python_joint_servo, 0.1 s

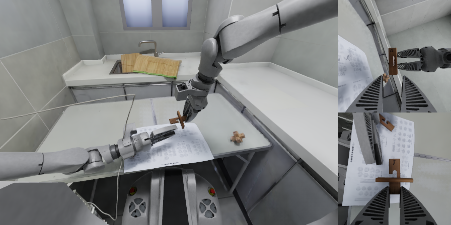R joints 38 -33 -129 -112 51 -38 33, 284 -59 142, 25 17 -95, 92 27 29, 27. L joints 43 68 90 -102 -120 0 -45, 215 7 119, 43 -90 4, -34 -11 94, 50. Base. Camera -237 25 554, 81 0 -59, 1 -100 1
right.servo_j([0.667, -0.581, -2.258, -1.958, 0.886, -0.655, 0.578])
right.gripper.move(0.027)
left.servo_j([0.757, 1.184, 1.578, -1.779, -2.095, -0.001, -0.784])
left.gripper.move(0.050)
base.move(0.000, 0.000, 0.000)

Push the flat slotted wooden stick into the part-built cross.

right.gripper.move(0.000)
left.servo_j([0.679, 1.232, 1.576, -1.778, -2.003, 0.103, -0.753])
